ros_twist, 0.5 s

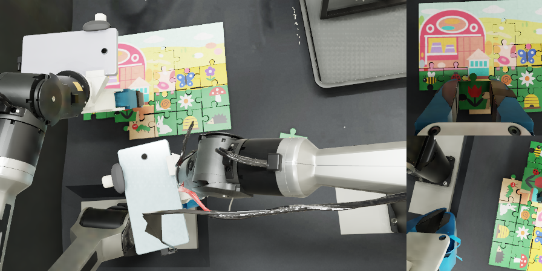R 62 147 52, 3 42 -91, 99 12 9, 0. L 239 242 68, 33 -1 -94, -6 -100 -1, 46. Camera 1 0 703, 23 14 -96, -9 -98 -16

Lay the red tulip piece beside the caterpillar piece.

right_twist: {linear: {x: 0.000, y: 0.001, z: -0.006}, angular: {x: -0.01, y: -0.01, z: 0.02}}
right_gripper: {position: 0.000}
left_twist: {linear: {x: -0.029, y: 0.046, z: -0.052}, angular: {x: 0.01, y: 0.27, z: 0.04}}
left_gripper: {position: 0.041}
